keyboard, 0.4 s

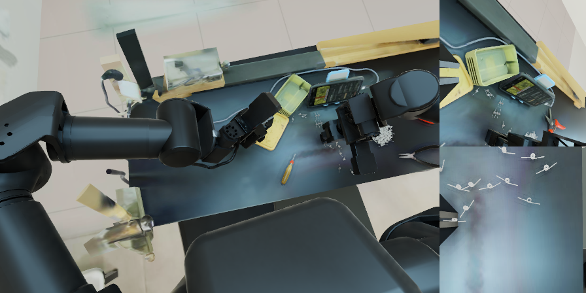R 328 734 183, 0 100 0, -98 0 -20, 4. L 125 632 215, 61 63 48, 60 4 -80, 11. Camera 748, 0 98 21, 100 0 0

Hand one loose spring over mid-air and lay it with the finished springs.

R> a6 r13 w4 k6 e11 j2 x4 L> d23 f5 s5 i1 q1 l2
